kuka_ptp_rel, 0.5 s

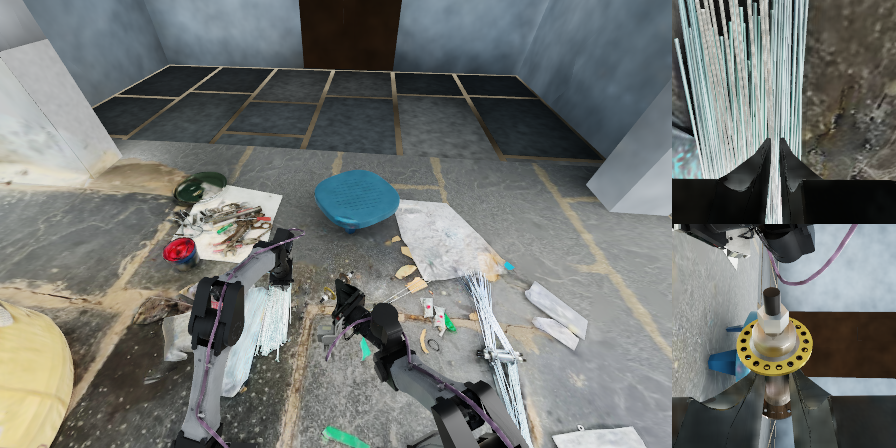R joints 24 81 28 50 -26 -90, 362 -43 219, 64 76 -4, 5 2 100, 17. L joints -12 134 108 -48 -4 -16, 475 150 23, 29 2 -96, 8 -100 1, 6. Camera -44 -53 876, 70 2 -71, 3 -100 0

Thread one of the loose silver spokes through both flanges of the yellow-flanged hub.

R: GRIP(0.0)
L: PTP_REL {A1 -0.08, A2 0.45, A3 2.95, A4 -4.43, A5 0.31, A6 -0.11}
L: GRIP(6.0)
